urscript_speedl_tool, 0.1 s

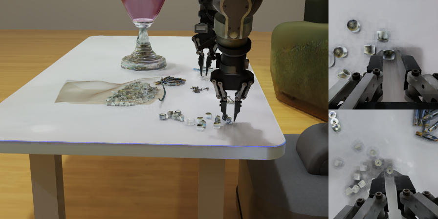R 123 347 1506, -9 93 -36, -97 0 24, 13. L 148 349 1069, 3 95 31, 100 0 -10, 19. Camera 365, 0 30 96, 100 0 0

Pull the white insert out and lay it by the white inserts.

speedl(in_tool([-0.004, 0.007, -0.091, 0.00, 0.00, 0.00]), a=5) # right
rq_move(219) # right
speedl(in_tool([-0.007, 0.001, -0.090, 0.00, 0.00, 0.00]), a=5) # left
rq_move(203) # left
